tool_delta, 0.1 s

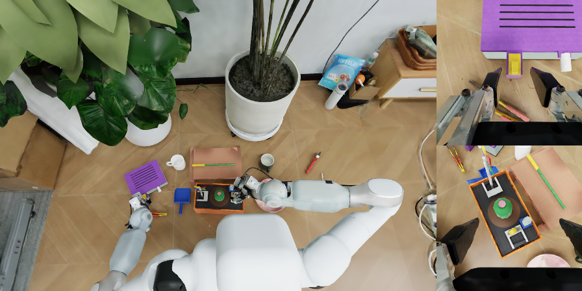R 53 1152 298, -50 82 28, 48 -1 88, 100. L -458 1383 295, -28 82 50, 87 0 49, 37. Camera 1506, -2 91 41, 100 2 0

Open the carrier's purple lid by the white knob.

R500500500500500500500 L500520500500516500509
